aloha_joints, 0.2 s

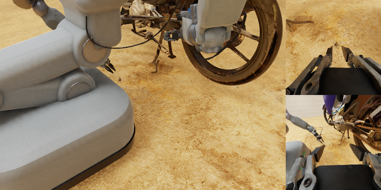R joints -56 -14 -30 125 54 33 -22, 268 -163 424, 35 86 -38, 93 -38 0, 83. L joints 93 -42 -19 -76 -12 -23 40, 229 290 65, 39 -66 -64, -87 -50 -1, 29. Camera -392 -784 767, 51 63 -59, 78 -63 0
[1.621, -0.742, -0.334, -1.328, -0.204, -0.402, 0.692, 0.28, -0.981, -0.246, -0.528, 2.174, 0.939, 0.576, -0.386, 0.81]

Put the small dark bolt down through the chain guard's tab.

[1.604, -0.757, -0.322, -1.316, -0.192, -0.397, 0.691, 0.29, -0.981, -0.246, -0.528, 2.174, 0.939, 0.576, -0.386, 0.81]
